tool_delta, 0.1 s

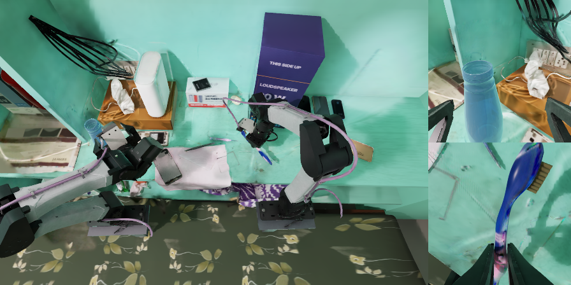R 178 811 425, -7 100 -1, 64 5 77, 12. L -340 648 376, -65 10 75, 75 0 66, 89. Camera 875, 1 88 47, 100 -1 0

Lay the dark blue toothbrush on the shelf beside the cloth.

R477519504496498530488 L500500500500500500501
